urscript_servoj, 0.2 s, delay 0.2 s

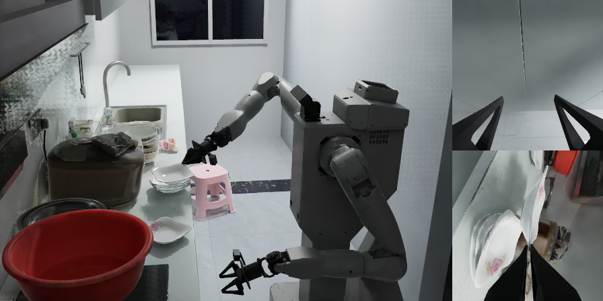R joints 38 -114 -25 126 -4 -12 -3, 579 -190 125, 77 55 -33, 20 29 94, 6. L joints -30 5 2 -125 4 26 -1, 454 241 -188, 93 -1 -37, -1 -100 -1, 89. Torso joints -555. Camera 600 1794 902, -9 -93 -34, -99 10 0
servoj([0.6579, -1.9837, -0.4355, 2.2007, -0.0712, -0.2026, -0.0480]) # right
rq_move(239) # right
servoj([-0.5199, 0.0805, 0.0292, -2.1766, 0.0761, 0.4623, -0.0089]) # left
rq_move(2) # left
set_torso([-0.555])

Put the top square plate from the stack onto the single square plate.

servoj([0.7279, -2.1114, -0.5052, 2.1815, -0.1138, -0.1694, -0.1211]) # right
rq_move(255) # right
